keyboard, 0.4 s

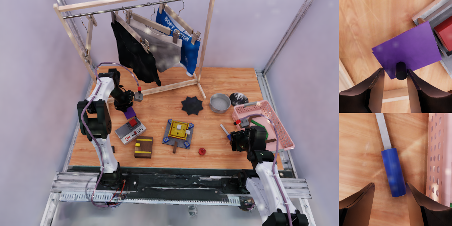R 337 901 367, -15 69 71, 97 -4 24, 43. L -253 877 558, 34 94 2, 6 0 -100, 31. Camera 956, -1 86 51, 100 1 0

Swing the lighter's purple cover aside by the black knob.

R> f8 w1 L> x1
